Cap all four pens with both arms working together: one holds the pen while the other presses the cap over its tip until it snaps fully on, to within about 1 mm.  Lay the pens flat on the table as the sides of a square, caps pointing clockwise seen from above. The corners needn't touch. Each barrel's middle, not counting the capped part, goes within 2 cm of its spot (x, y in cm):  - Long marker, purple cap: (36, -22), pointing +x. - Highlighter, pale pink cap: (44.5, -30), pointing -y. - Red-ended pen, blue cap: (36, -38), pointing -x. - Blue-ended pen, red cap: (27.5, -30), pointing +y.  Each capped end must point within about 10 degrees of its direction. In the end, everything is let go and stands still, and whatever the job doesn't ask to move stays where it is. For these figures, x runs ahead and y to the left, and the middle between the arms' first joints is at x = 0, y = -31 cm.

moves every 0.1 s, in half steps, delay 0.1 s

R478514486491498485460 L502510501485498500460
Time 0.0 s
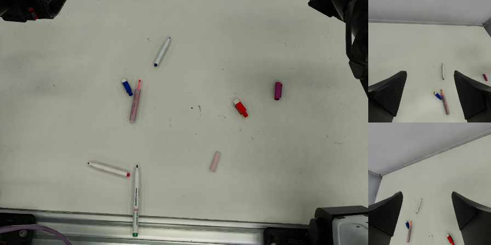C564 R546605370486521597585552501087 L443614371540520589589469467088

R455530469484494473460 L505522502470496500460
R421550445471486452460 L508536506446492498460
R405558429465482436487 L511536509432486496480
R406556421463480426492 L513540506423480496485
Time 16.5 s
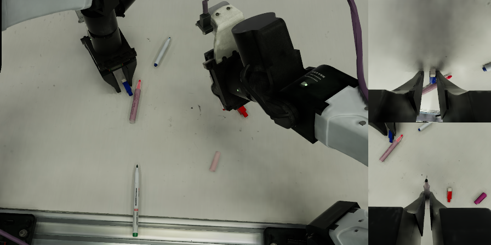C564 R512645341457566562582500557008 L465677360500600500587501549020

L499514497497500503484
L497514497497500503491
L499514497497500503491
L497514497497500503491
L497514497
L497514497
L497514497
L497514497
L497514497
L497514497
L497514497
L497514497
R487498514509492510493 L497494497
R474496530517484521493 L497472497
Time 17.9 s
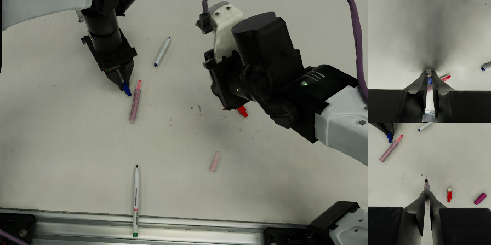C564 R512645341457566562582500557008 L465677360500600500587500549010

R453494551532472536493 L497452497
R438500560542462547493 L499432502
R424498567553456554493 L503410503502502496491
R411480572563454561493 L503396503502504495491
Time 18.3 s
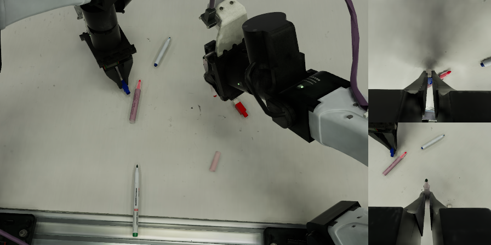C564 R508647349444552565577505563008 L465673360499600499587502549010

R404462573565458560493 L510388498514524478491
R405450567566464558493 L519380496528544462491
R421450550554474546493 L527378492541562448491
R440452532540482533493 L535384496550572441491
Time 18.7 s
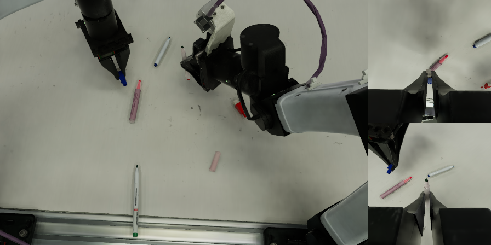C564 R496652360426526563566507575008 L465663359504600502591496541010

R460436515531488523493 L543398506557576440491
R473432508525492518493 L547410512564576441491
R482456496515492511493 L549412517571574444491
R488478488506492507493 L550408520577572445491
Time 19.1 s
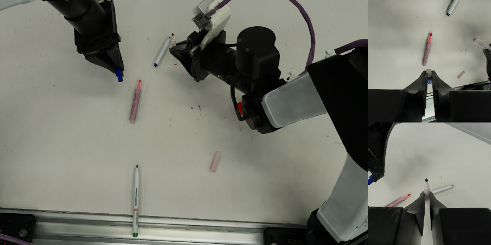C564 R492648365423510563564502577008 L468652355529594517595469508010

R490486489502492505493 L553396524585570446491
R490488487502494505493 L554390526592568447491
R491488490503494503493 L554386526599562450491
R491490490503494503493 L552384525603558452491
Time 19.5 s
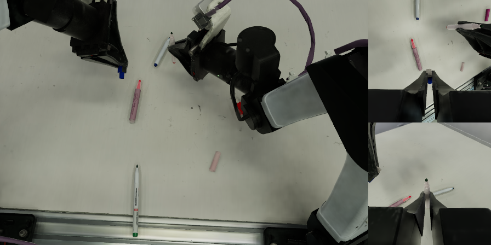C564 R491647365423509563563502578008 L472645354554578532584455470010

R491490490503494503493 L553380524608552454491
R491490490503494503493 L557374523613550454491
R491490490503494503493 L560370522618544456491
R492492488501494503493 L559364520622540458491
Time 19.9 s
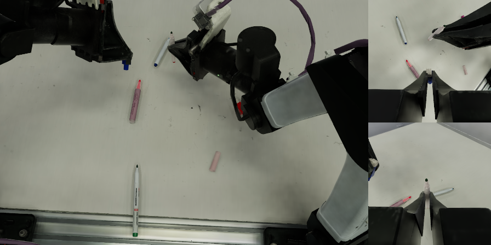C564 R491646365423508563563502578008 L475638355572553545568461438010

R492492488501494503493 L563366517617532462491
R494494489501494503493 L563368517612526465491
R493494490 L560384522587518471491
R493494490 L556410527565512476491
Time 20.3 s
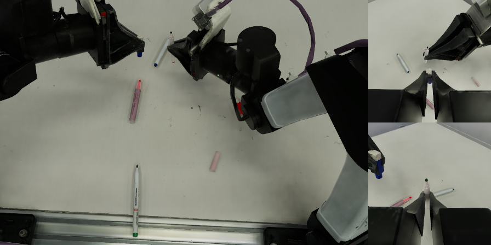C564 R491646365422508562562502578008 L482631357583524551555484418010

R495494491 L538434523542508484491
R495494491 L524444515532506488491
R495494491 L513438510527504488491
R495494491 L512436508527504488491
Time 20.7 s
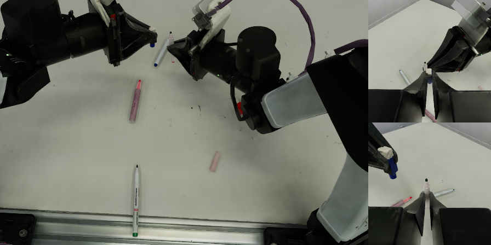C564 R491646365422508562562502578008 L486629359585514550552492415010

R495496491 L511442505524504491491
R495496491 L511446505522504490491
R496496494 L509448504519504491491
R498498495 L509448504519504491491
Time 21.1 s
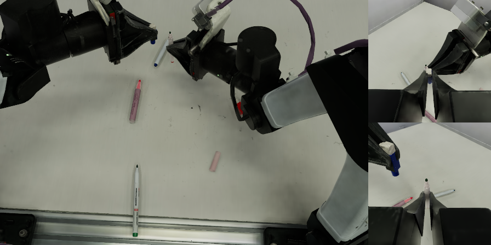C564 R491646365421507561561502579008 L486628359585512551552494415010

R498498495 L509448504519504491491
R498498495 L509448504519504491491
R498498495 L509448504519504491491
R500498496 L509448504519504491491
R500498496 L509450504519504491491
R500498496 L509452504518502493491
R500498496 L507456503516502494491
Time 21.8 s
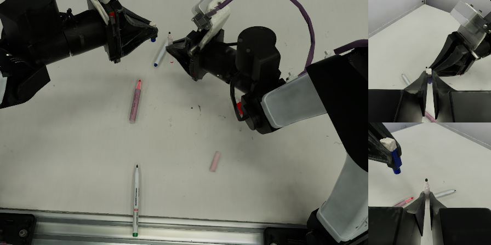C564 R490646364421507561561502579008 L487627359585510551551496414010

R500498496 L508462501511502494491
R500498496 L506464501511502494491
R500498496 L506464501511502494491
L506464501511502494491
L505464502511502494491
